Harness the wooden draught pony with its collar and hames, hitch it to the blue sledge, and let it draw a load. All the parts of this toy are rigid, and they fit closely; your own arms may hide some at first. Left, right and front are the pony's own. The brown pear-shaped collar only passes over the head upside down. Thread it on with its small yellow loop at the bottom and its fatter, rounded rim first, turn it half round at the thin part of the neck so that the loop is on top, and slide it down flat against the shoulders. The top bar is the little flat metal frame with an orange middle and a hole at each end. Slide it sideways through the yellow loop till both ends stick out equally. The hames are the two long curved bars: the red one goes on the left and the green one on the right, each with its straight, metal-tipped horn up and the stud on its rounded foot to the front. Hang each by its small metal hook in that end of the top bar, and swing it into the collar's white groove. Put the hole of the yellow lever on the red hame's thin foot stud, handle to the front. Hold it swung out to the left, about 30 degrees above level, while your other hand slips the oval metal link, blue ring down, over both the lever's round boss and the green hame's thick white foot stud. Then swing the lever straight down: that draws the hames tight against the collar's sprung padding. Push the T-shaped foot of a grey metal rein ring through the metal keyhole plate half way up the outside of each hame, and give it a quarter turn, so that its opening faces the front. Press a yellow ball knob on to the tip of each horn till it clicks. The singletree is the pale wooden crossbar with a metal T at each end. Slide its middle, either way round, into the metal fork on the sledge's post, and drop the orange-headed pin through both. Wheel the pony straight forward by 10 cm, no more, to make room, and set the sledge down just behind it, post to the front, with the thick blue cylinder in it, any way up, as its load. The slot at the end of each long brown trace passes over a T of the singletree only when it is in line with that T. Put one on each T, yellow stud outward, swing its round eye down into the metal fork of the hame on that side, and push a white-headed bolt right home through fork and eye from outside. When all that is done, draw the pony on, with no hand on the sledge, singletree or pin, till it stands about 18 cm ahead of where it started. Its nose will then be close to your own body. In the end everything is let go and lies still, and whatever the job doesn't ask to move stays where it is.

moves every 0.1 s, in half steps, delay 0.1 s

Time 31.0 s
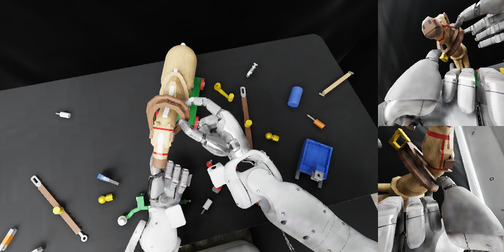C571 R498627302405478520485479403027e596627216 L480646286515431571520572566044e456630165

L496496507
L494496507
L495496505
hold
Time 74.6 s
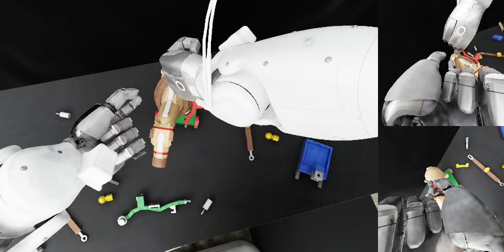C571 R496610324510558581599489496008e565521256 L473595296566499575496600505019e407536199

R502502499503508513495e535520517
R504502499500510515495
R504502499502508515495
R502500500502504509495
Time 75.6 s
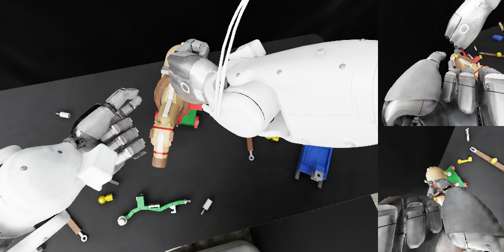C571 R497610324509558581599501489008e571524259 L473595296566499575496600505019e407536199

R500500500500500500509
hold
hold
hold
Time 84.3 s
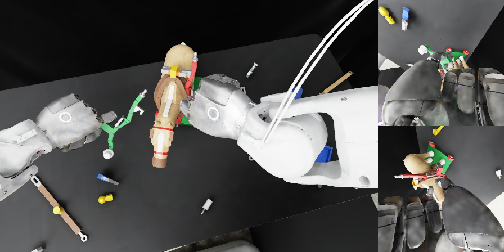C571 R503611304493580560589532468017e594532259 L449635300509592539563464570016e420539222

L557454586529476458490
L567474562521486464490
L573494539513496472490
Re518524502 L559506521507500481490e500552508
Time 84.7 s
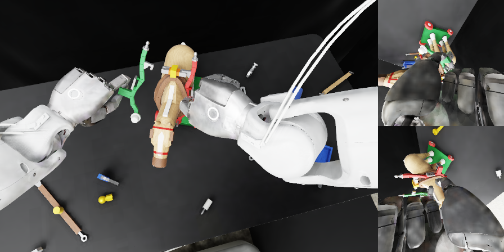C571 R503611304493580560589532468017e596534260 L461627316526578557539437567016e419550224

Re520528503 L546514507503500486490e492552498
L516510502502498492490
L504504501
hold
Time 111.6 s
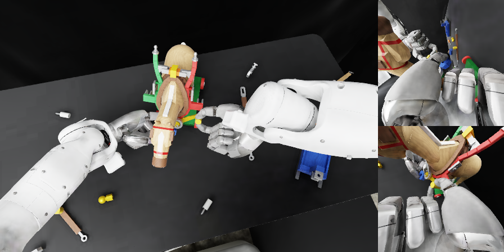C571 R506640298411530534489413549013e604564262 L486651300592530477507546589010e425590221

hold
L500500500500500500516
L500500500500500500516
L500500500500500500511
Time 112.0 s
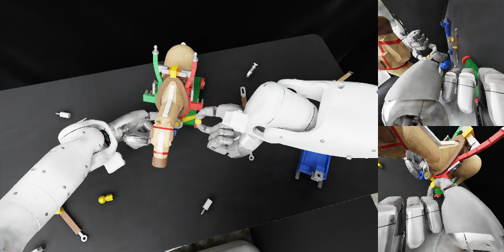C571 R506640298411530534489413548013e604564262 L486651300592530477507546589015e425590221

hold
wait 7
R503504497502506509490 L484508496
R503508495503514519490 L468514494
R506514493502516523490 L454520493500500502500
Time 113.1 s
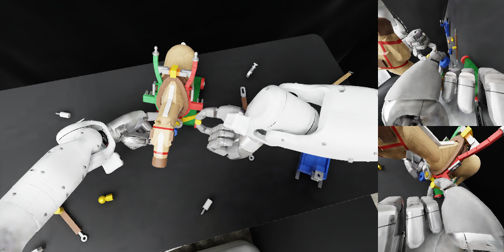C571 R506641297411525538495412548013e606566261 L483652300592530477507546589020e424590221

R506514491504516524490 L445522490499498504500
R506514491504516526490 L440506493495490513500
R506514493504516526490 L437490496490484522500
R504514493504516526490 L460490502494490515500
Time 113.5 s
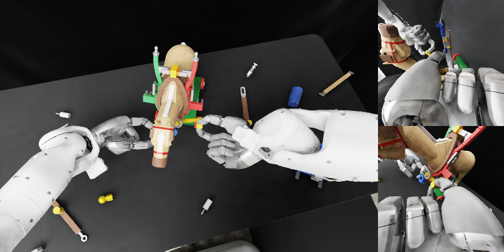C571 R506644296413507549518412544013e611573257 L472655298591536480500549587020e421589218

R502516492504516526490 L489496501
R500516492504516526490
R500514492504514526490
R500514492504514526490
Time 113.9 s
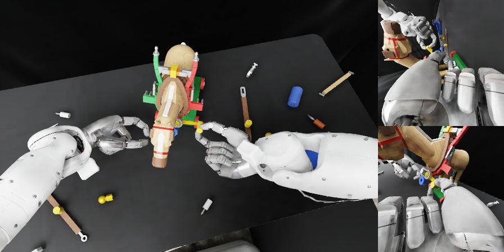C571 R505647294420488559540417538013e612581255 L469654298590540481495550586020e418586216

R498516491504516526490
R496514493504516526490
R496514493504516526490
R494514492504516526490
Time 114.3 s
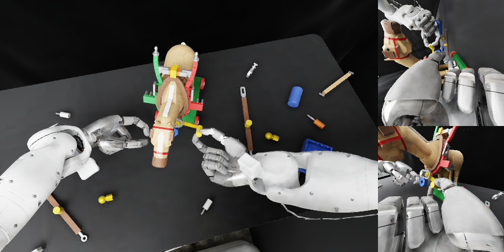C571 R503650292431472567560426530013e609590252 L469654298590540481495550586020e418586216

R494514492504514526490
R494514492504514526490
R492512492504516526490
R489512493504516526490
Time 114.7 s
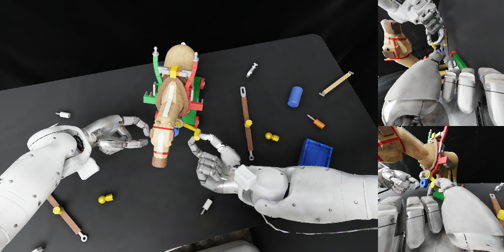C571 R501653291446457572576438520013e604599250 L469654298590540481495550586020e418586216

R489512493504514526490
R489510493502512523490
R491508496501512521490
R495504497501508513490
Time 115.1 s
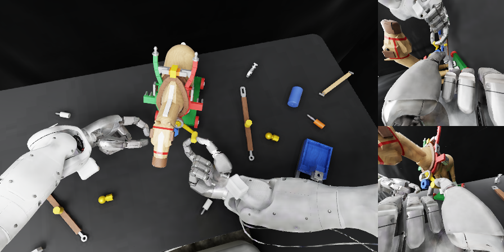C571 R498655291462447576588453510013e597608246 L469654298590540481495550586020e418586216

hold
hold
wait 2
R494508499491508502514
R489514495483516504500
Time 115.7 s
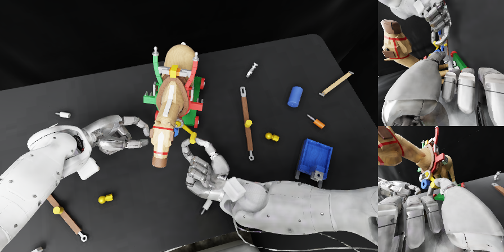C571 R497655290467446578590456508013e595610245 L469654298590540481495550586020e418586216

R483516494480518505500
R481512493482514508493
R484508496485510509491
R486506497488508507500
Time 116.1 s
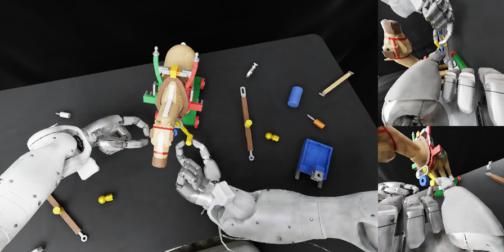C571 R494657290479456587592461503018e591614243 L469654298590540481495550586020e418586216

R486506499486508507500
R484504498485508509500e490518483
R488504497490506506500e492516482
R490506498490504506500
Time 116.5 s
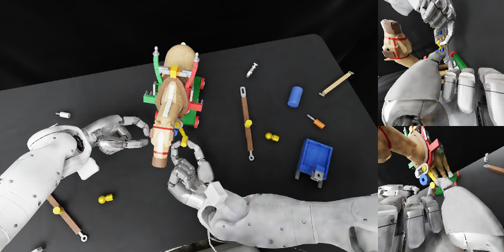C571 R491657290487464592594467500016e588616241 L469654298590540481495550586020e418586216

R488502499490504508500
R488502499492502508500
R490502499492502506500
R490502499493502504500
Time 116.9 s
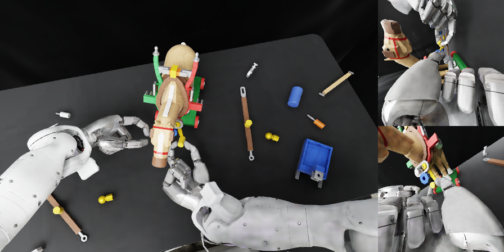C571 R489658290491469595596472500016e586618239 L469654298590540481495550586020e418586216

R492502498495502505500
R494502499497502505500
R494500500496504507500
R492500500498504508500
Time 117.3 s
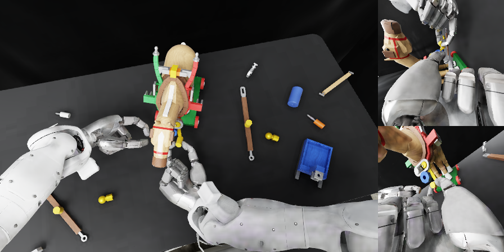C571 R487658290495473596597476499016e585619238 L469654298590540481495550586020e418586216

R492500500498504508500
R492500500496504509500
R492500500498502510500e490514481
R494500499499502506500e494512482
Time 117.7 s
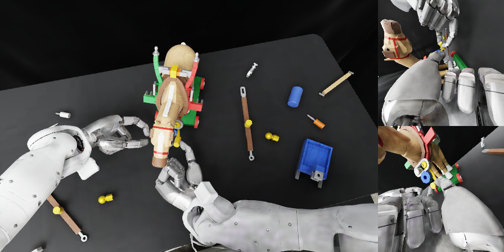C571 R486657290499474597598482496016e582621237 L469654298590540481495550586020e418586216

R494502499499504506500
R492500500501506511500
R492500500501506511500
R494500499500502506500
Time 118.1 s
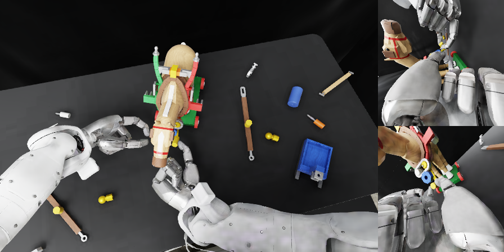C571 R484657291504474597599488492016e580623234 L469654298590540481495550586021e418586216

hold
hold
hold
R500500500500500500512
R500500500500500500512
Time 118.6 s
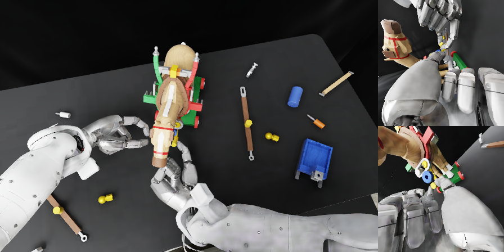C571 R484657291505474596599490492018e578624233 L469654298590540481495550586021e418586216

R500500500500500500506
hold
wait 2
R503504486
R507508473
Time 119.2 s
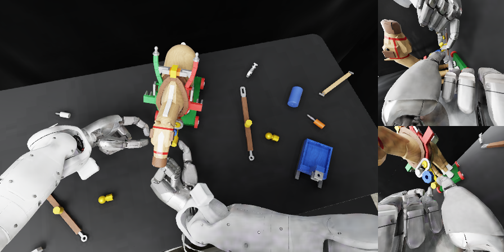C571 R484657290505474596599490492025e579624232 L469654298590540481495550586021e418586216

R511514457
R515516448
R510510469e511512472
R502504492e505508481
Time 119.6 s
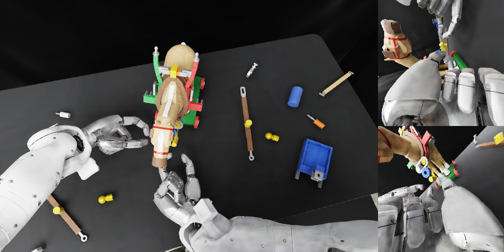C571 R486659282505474596599490492025e581625229 L469654298590540481495550586021e418586216

hold
hold
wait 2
L467508477501504521500
L433516456500506541500
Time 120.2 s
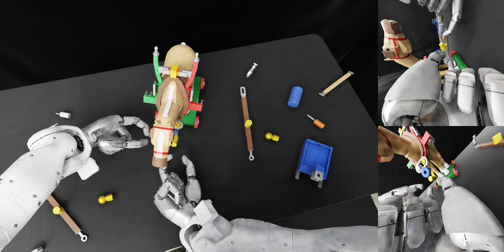C571 R486659281505474596599490492025e581626227 L468655297588543481495550586021e416584215

L409516442502504550500
L404516430503504552500
L399514427502500550500
L400510423502498548500
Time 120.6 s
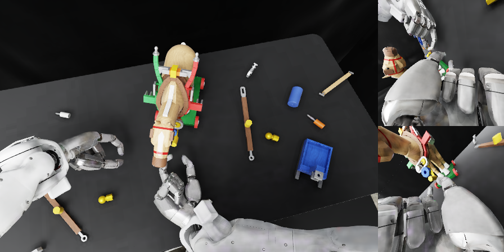C571 R486659281505474596599490492025e581626227 L450658283566572478480545587021e407575203

L403508418503498546500
L406508416504496542500
L408506415504494540500
L411504412504494540500
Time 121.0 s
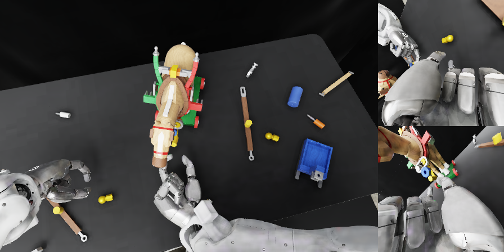C571 R486659281505474596599490492025e581626227 L430661265538591481465533588021e400567185

L416504407503494538500
L419504405503492536500
L424504402506492533500
L431506398505492530500
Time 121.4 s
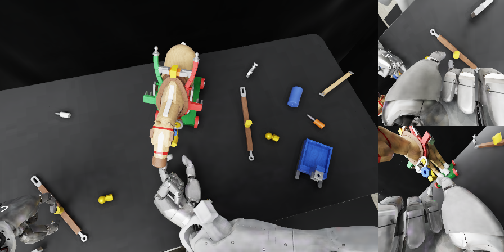C571 R486659281505474596599490492025e581626227 L413662245511598486454518587021e399563166

L446506410504490524500
L463504427506492518500
L481502460504496509500
L494502490
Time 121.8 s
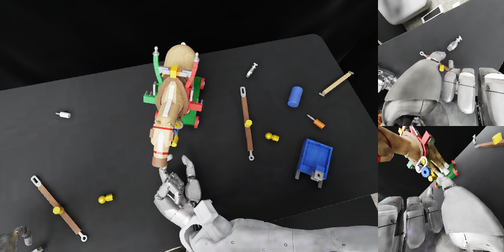C571 R486659281505474596599490492025e581626227 L403663229496599490447507584021e403560151

hold
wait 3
L499516498
L499534496
L501534496500500500493
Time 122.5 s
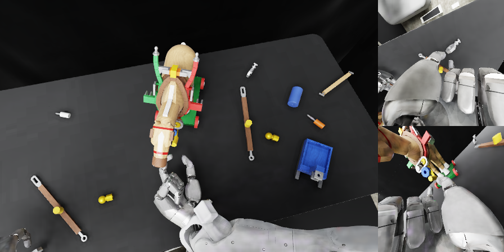C571 R486659281505474596599490492025e581626227 L402665228495599490446506584021e402560152

L500528498502500500493
L500522498
L500520498
L500510498498500500486
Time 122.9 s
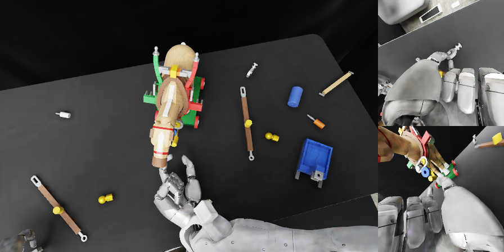C571 R486659281505474596599490492025e581626227 L402671227495599491446505584016e401561156

L500502498498500500486
hold
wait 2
L500484500
L500468500
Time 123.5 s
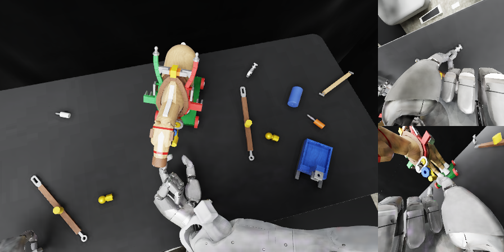C571 R486659281505474596599490492025e581626227 L402671227495599490446506584005e401561156

L500450500
L500438500
L498462500
L496492499
